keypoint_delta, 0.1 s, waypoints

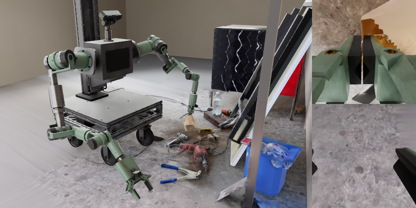R -48 828 1044, 58 67 -47, -64 1 -77, 75. L 278 877 2095, -15 97 -17, 13 -15 -98, 1. Base. Camera 1028, 0 34 94, 100 0 0

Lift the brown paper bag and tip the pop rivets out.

R500500500500499500500499500 L531505458471501549465490538 B500500500
